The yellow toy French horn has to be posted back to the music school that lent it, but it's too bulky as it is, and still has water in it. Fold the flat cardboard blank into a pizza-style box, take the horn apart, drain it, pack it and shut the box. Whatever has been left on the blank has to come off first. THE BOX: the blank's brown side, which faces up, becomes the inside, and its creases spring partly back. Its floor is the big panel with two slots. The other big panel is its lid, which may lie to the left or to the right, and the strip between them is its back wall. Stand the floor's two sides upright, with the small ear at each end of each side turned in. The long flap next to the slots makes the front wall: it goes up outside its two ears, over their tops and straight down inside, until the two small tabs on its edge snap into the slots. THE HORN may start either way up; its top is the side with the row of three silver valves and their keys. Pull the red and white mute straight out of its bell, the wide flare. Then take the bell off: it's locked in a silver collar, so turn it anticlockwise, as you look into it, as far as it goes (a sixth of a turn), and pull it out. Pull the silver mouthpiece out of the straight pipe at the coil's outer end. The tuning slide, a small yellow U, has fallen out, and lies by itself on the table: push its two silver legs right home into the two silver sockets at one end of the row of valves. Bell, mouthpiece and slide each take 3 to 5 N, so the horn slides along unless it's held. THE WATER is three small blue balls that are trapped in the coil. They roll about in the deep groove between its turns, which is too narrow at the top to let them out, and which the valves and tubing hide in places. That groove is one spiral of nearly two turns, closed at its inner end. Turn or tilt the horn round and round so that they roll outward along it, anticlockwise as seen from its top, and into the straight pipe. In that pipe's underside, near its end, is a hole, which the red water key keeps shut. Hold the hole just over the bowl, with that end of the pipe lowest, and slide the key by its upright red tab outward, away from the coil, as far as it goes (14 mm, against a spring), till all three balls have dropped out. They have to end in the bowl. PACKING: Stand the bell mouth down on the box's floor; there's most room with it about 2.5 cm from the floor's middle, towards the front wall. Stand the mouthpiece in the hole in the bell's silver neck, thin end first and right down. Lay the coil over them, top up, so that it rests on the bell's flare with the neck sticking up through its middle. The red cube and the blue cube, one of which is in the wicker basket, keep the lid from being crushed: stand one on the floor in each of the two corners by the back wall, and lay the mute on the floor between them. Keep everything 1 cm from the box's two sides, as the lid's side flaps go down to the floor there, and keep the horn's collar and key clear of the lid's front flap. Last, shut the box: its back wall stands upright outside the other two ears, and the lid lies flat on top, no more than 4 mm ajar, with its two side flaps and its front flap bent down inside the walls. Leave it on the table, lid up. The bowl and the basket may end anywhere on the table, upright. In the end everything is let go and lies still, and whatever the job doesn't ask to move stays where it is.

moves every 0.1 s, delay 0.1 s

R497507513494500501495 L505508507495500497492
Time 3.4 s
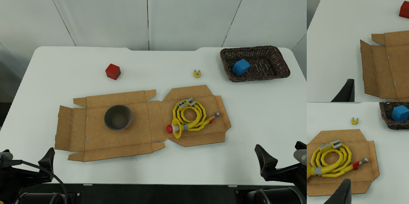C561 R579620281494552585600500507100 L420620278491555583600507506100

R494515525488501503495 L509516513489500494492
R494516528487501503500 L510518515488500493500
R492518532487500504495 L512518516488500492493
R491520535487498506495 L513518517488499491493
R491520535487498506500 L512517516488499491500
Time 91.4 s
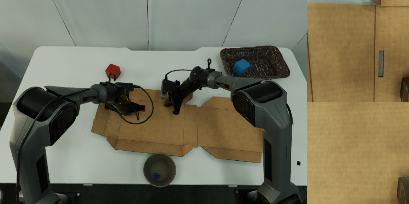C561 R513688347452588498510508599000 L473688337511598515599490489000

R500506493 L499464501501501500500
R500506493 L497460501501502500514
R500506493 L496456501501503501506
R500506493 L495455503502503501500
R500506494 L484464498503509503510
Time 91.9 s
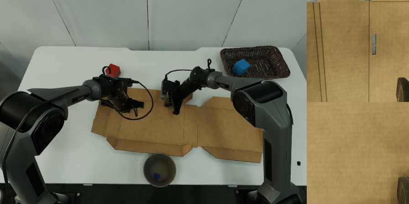C561 R513688347452588498509507599000 L472678335511599513599491489007

R500505494 L472474491504516505515
R500505494 L475484493504514505509
R500505494 L470491488503516506517
R500505494 L467494485503518507517
R500505494 L472494487503516506509
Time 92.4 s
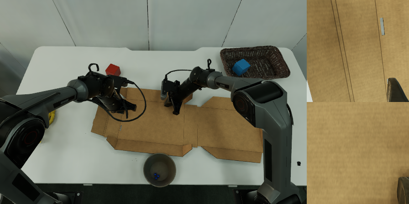C561 R513688347452588498509507599000 L464669329508599511596495472029

R500505494 L471494487504517506517
R500505494 L469494485504519506517
R500505495 L474495488504517505509
R500505495 L473496485504518505517
R500505495 L471497482504519505517
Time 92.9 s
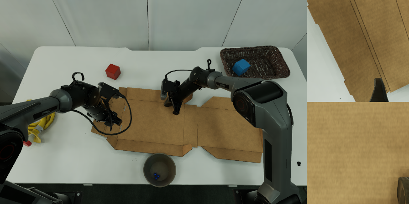C561 R513688347452588498509507599000 L453669320504599509587501451054

R500505495 L475497486503516505509
R500505495 L476498485503517505517
R500505495 L478498485503517505517
R500505495 L478498484503517505508
R500505495 L484497491503512503500
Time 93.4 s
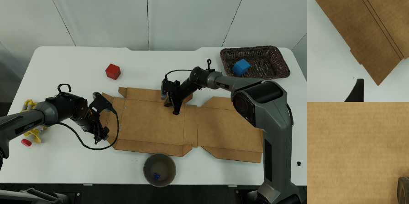C561 R513688347452588498509507599000 L444669310500600508574505434082

R500505495 L487498494503510502516
R500505495 L488498495503509502517
R500505495 L489498494502509502509
R500505495 L490498495502508502500
R500505495 L491498497503507502500
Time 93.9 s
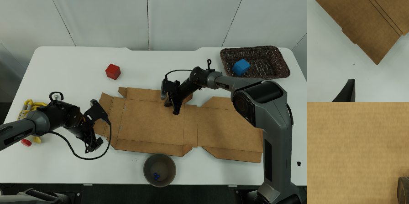C561 R513688347452588498509507599000 L440670305499600508566507425098

R500505495 L492498498503506502500
R500505495 L492497499503506502500
R500505495 L492497499503506502500
R500505495 L492497499502506502500
R500505495 L494497501502504501500
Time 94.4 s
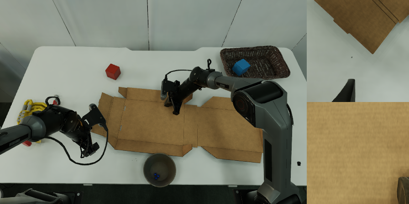C561 R513688347452588498509507599000 L438670302498600508561507421098

R500505495 L496497504503503501500
R500505495 L497497504503502501500
R500505495 L497497504503501500500
R500505495 L498497505
R500505495 L498497505503501500500
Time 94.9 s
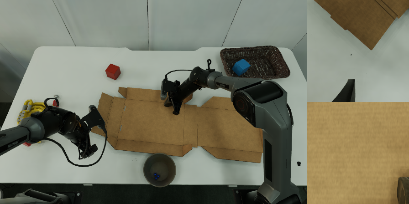C561 R513688347452588498509507599000 L437670301497600508558508419098

R500505495 L498497505
R500505496 L499498503
R500505495 L499499502
R500505495
R500505495
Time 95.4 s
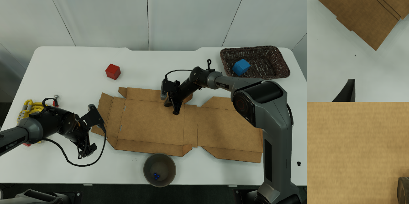C561 R513688347452588498509507599000 L437670302497599510558509419098

R500505495
R500505495
R500505495 L502514504502500502500
R500505495 L503528508504500503500
R500505495 L503529507503500503500
R500505495 L505533505502500502500
R500505495 L507535504502500502500
R500505495 L510530501
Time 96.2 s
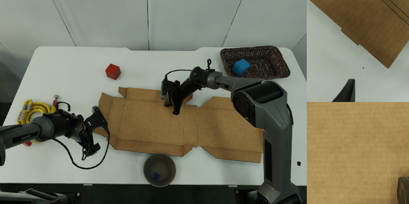C561 R513688347452588498509507599000 L437678306494599515556516419098

R500505495 L512522498
R500505495 L514512496
R500505495 L514508494
R500505495 L512501494
R500505495 L509495495
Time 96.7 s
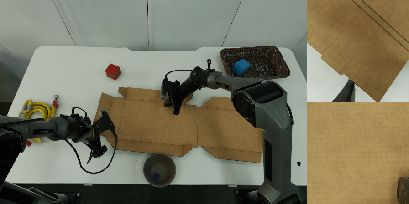C561 R513688347452588498509507599000 L441684306493598517556518419098

R500491497 L508491496
R500477498499500500500 L510488498
R501468501500500500514 L512487499
R501460505502501501506 L512487500
R501465512503501501516 L502484500
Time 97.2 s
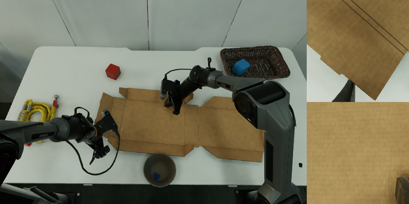C561 R513685346453588497509508599005 L444681305493598517556518419098

R500472517504501502512 L493481501
R500480519504501502526 L492471502499498500500
R501484519504501502519 L495462503499496499500
R501486518504501502510 L499461502499496499500
R502489519504502501518 L510473510498489496480
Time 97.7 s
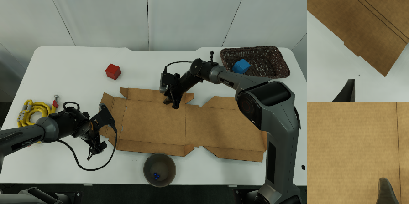C561 R511678350452587501510504599035 L443670306493598518556519419099

R503491521503502501518 L520486519498483493480
R503491521503502501525 L529493527498477491472
R504491521504502502517 L532499529497475490482
R505492516503502501509 L533501529497474490473
R504492513 L534502528497474490482
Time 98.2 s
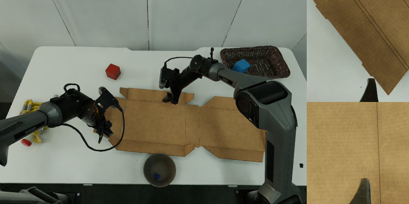C561 R511677355451587505511500599068 L451664317498598518574513434058

R503492511 L534504528497474490476
R503492509 L534507529497475490484
R504493507 L524507519497482493491
R504493507 L525509518497482493485
R504494505 L528511521497481492485
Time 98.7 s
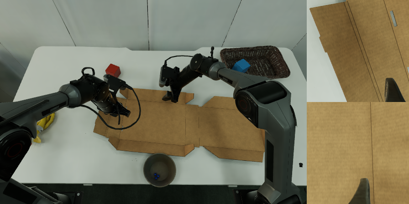C561 R511676357450586506511499599069 L461665328503598517591504458029

R503496503 L523510516497484493492
R501498501 L523514516497484493484
L524519517498484492485
R500512500 L523529517498486493500
R500525500 L520536513499489494500
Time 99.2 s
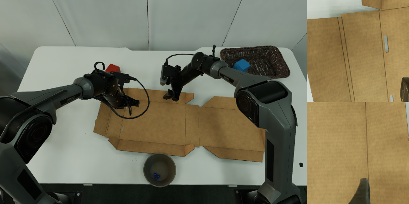C561 R512675358450586507512499599069 L468671336508598517598496480000

R499531499 L514542507499493496500
R499532498 L510545503499496497500
R499521499 L508532501499497498500
R499514499 L505527496
R499512499 L503525493
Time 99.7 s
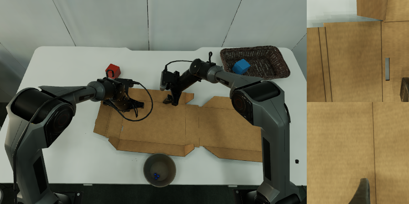C561 R512684357450587505511500599069 L471684340510598517599492486000

R498510495 L503520493
R498509491 L503514493
R498506488 L504508494
R497502488 L504507495
R496498493 L504507495
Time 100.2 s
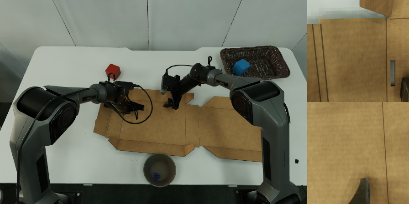C561 R513687355451587505512501599069 L471689339510598518599492486000

R495497497 L503507494
R495493496500500501500 L503507495
R494490494 L503507495
R494487491498499502500 L503507495
R495487488497499502500 L503507495
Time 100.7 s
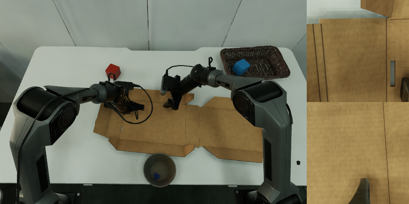C561 R512686354450587507513499599069 L472689339510598518599492487000

R495488485496499501500 L503507495
R495489483495499501500 L503507495
R495492481494499501500 L503507495
R494494481495498501500 L503507495
R494496481495498500500 L502506495
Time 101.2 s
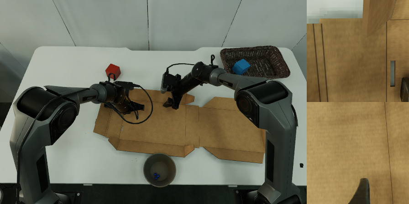C561 R512682352449586505514503599069 L472689339511598518599492487000

R494497480495497500500 L502506495
R494498478494497501500 L502506495
R494499477494497501500 L502507495
R494500479494497500500 L502507495
R493501481495497500500 L501506495
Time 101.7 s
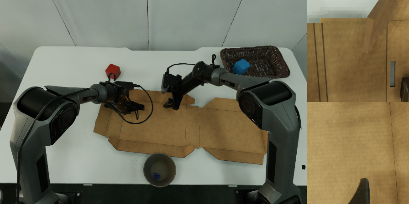C561 R512680350449586503514505599069 L472689339511598518599492487000

R493502483495497500500 L501506495
R494503483496497500500 L501506495
R493503483496497500500 L501507495
R494503483496497500500 L501506495
R495503486496497500500 L501506495
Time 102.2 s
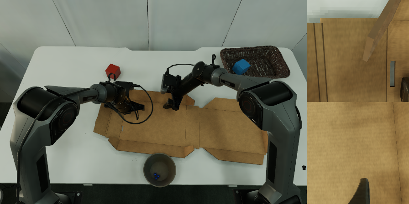C561 R512680349449586503514506599069 L472689339511598518599492487000

R497502490497498500500 L501506495
R498501496 L501507495
L501506495
R501500503 L501506495
R501500503 L501507495
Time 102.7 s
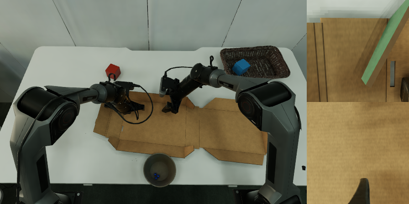C561 R510681345449586497511510599069 L472689339511598518599491487000

R501500503 L501506495
R501500503 L501506495
R501500503 L501506495
R501500503 L501506495
R501500503 L501506495
R501500502 L501506495
R500500502 L501506495
R501500502 L501506495
R501500502 L500506496
R501500502 L500506495
R500500502 L500506496
R500500502 L500506495
L501506495
R504501501 L501506496
R508502500501501500500 L500506495
R508502503500501500486 L500506496
R507501505500501500486 L500506496
R504500508500500501478 L500506495
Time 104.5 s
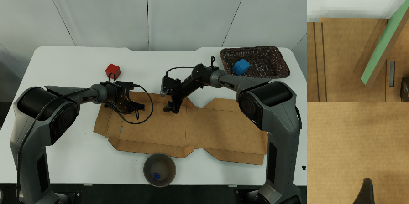C561 R512681345449586498513509599060 L472689340511598518599491488000

R502500509500499500484 L500506496
R502500509500499500477 L500506495
R502500508499499500485 L500506495
R502500508499498500478 L500506496
R502500507499498500484 L500506496
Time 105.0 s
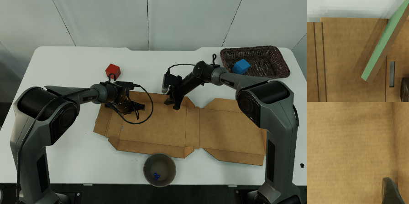C561 R513682350448586500514508599028 L472689339511598518599491488000

R501500503499498500479 L500506495
R501499499499498499486 L500506495
R501500498 L500506496
L499506495
R501500502 L499506495
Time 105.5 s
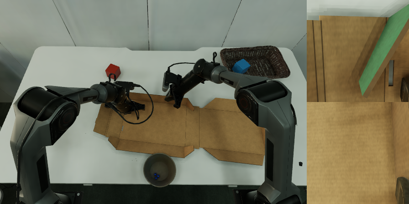C561 R513681351448585498513510599002 L473689340511598519599491488000

R501501502 L499506495
R501500502 L499506495
R501500502 L499506495
L499506495
L499506495
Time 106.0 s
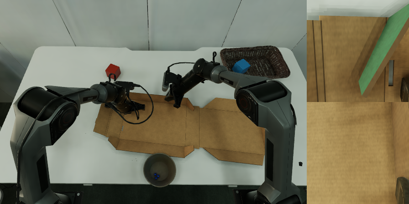C561 R513681351448586497513511599002 L473689340511598519599491488000

R502506496 L499506495
R502512491501499498498 L499506495
R503517487501498497498 L499506495
R504520484500498496498 L499506495
R505525480499497496498 L499506495
R505530476498497495498 L499506495
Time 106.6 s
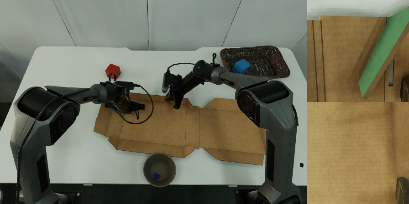C561 R513681351449586501513507599002 L473689340511598519599491488000

R505529477497497496498 L499491495
R505527479496497496498 L499476496
R505527480494497496498 L498463496499500501500
R505527480494497496498 L499462500
R505527480494497496498 L498455503502501500514
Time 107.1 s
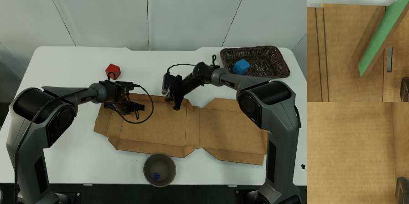C561 R513681350449586504513503599002 L472685337510598515599492488000

R505528479494497496498 L497451504503503500506
R505527479494497496498 L495451504503504501500
R505527480494497496498 L485460496503510503510
R505527480494497496498 L474470487503516506515
R505527480494497496498 L466480479503521508525
